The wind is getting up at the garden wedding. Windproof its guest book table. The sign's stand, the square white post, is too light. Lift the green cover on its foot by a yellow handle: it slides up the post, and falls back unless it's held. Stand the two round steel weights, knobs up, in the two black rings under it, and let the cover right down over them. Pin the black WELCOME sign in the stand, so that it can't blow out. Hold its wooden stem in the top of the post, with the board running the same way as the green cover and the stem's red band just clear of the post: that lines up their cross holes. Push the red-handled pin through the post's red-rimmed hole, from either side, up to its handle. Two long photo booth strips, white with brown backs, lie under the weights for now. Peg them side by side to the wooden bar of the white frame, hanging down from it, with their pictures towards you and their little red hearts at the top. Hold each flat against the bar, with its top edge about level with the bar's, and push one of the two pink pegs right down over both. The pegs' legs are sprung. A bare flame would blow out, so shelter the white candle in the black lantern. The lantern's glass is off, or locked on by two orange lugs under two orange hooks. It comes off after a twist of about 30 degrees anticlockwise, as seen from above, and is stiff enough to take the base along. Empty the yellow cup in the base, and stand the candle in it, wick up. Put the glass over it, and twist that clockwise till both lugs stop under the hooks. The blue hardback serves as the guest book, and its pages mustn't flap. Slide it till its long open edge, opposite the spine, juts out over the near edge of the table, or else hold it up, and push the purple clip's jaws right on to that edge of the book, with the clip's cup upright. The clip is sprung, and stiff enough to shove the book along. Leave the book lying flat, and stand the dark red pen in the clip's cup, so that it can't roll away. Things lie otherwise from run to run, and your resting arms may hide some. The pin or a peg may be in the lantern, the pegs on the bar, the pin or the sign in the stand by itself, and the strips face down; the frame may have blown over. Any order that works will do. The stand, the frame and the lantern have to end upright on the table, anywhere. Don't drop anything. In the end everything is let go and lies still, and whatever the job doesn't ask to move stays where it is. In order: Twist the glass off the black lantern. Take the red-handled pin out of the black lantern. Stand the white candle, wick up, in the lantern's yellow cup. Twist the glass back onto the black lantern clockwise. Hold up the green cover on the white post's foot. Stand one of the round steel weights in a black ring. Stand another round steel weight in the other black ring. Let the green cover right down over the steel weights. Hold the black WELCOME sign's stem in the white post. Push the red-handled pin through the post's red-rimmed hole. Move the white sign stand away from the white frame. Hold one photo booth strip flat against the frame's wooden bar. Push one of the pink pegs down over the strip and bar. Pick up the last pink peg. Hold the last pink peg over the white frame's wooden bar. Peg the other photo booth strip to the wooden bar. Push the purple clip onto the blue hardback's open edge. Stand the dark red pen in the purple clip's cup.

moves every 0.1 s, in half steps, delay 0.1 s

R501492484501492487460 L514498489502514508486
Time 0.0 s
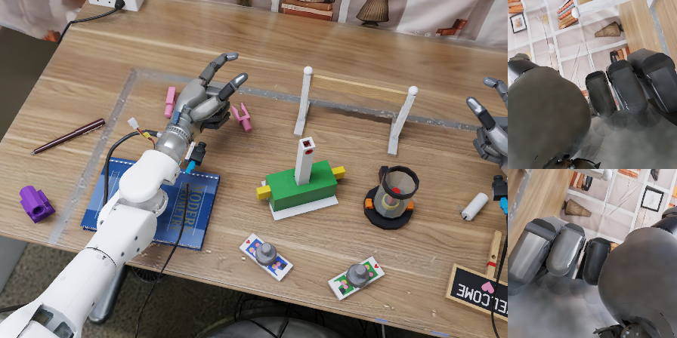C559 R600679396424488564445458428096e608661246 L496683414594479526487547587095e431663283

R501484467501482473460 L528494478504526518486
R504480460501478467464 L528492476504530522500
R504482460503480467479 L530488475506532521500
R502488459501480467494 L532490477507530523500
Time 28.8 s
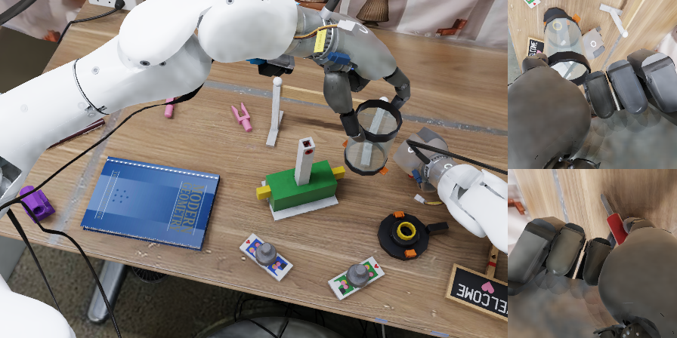C559 R585724384544586524532510406014e618648263 L540641357510598486567504574061e421618320

hold
hold
R500502498500500500526
R500502500500500500526
R500500500500500500517
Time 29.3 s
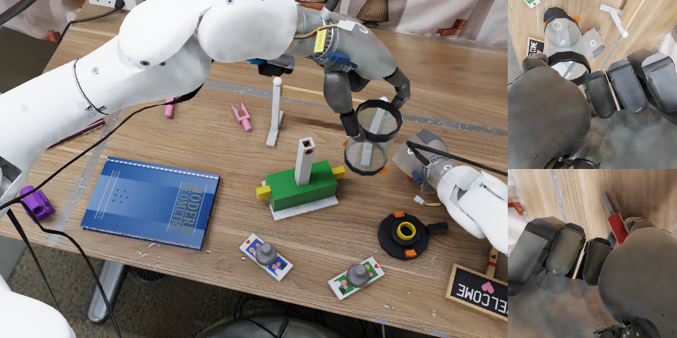C559 R585725384544586524532510406024e618648263 L540641357510598486567504574061e421618320

hold
hold
hold
hold
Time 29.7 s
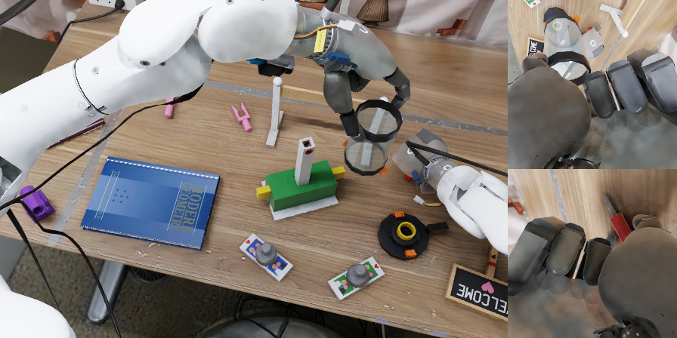C559 R585725384544586524532510406034e618648263 L540640357510598486567504574061e421618320

R489476494
R479450488
R486442480500490502500
R502450471500480500500
R528472466500480498500
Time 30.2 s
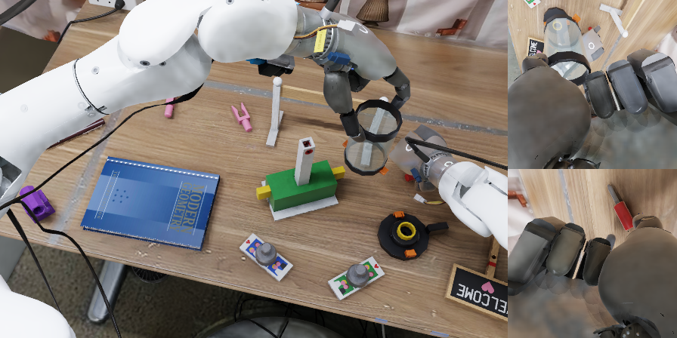C559 R582718381543587525534510407034e621646261 L540640357510598486567504574061e421618320

R536486466500482500500
R543494462500484498500
R541492463500484498500
R537490462500482500500
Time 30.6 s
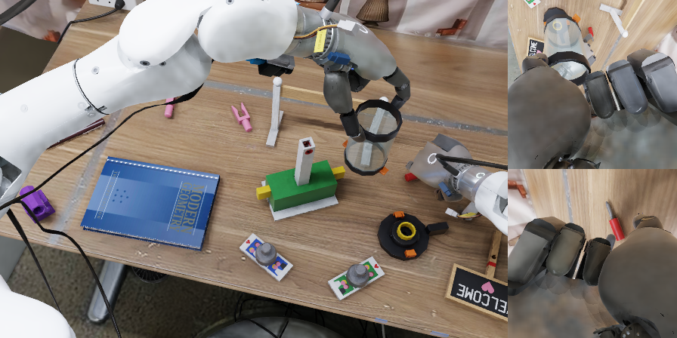C559 R589714373540586531549509413034e630637254 L540640357510598486567504574061e421618320

R539488461500482500500
R541488461498484498500
R539486461498484498500
R535482462500482498500
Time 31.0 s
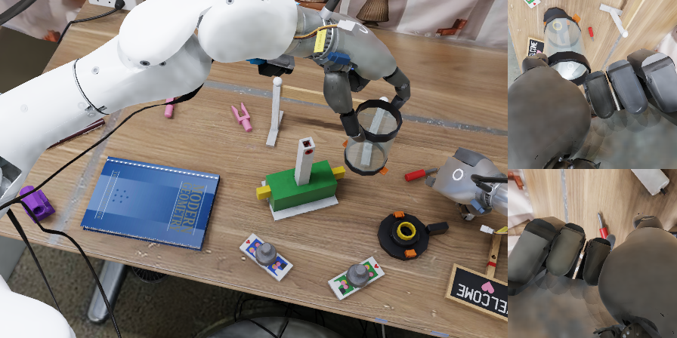C559 R596712365535587535560508420034e635629248 L540641357510598486567504574061e421618320

R535482464500484498500
R522490477500490500500
R520506488500492500500
R520518490500490500500
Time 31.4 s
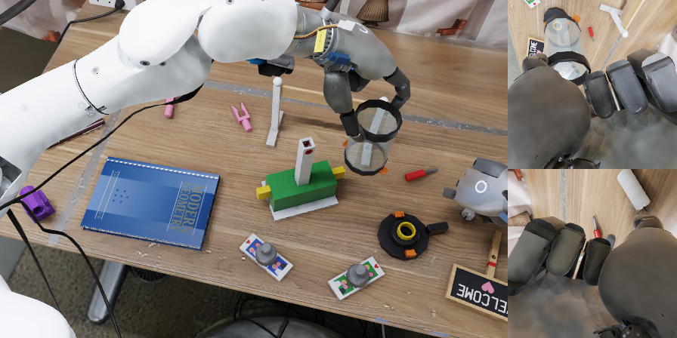C559 R601709359532586538567508426034e638623244 L540641357510598486567504574061e421618320

R523518491498492498500
R514518497e494518499
R506514507e492524500
R503514505
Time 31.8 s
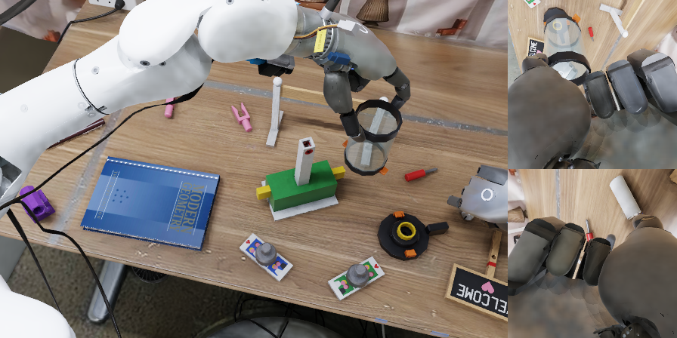C559 R604713358531587540571507430034e638624244 L540641357510598486567504574061e421618320

R505514505
R505514505
R503514504
R503512504
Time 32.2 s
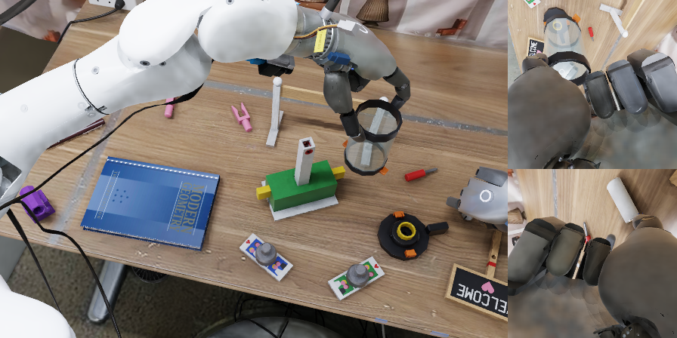C559 R605716358531587540571507430034e637627244 L540641357510598486567504574061e421618320

R501506504
hold
hold
hold
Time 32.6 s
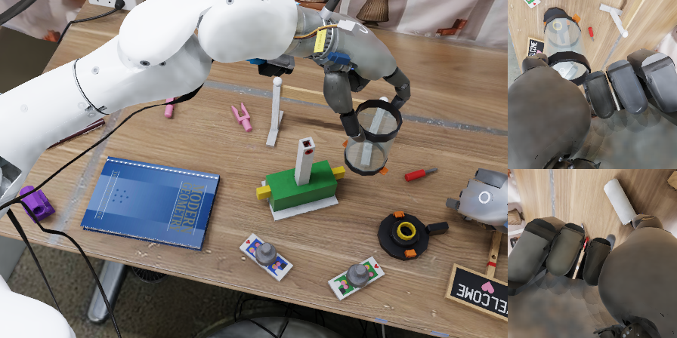C559 R605717359530587540571507430034e636628245 L540641357510598486567504574061e421618320

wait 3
R502506502
R503510504
R505514503
R505514505
R505514505
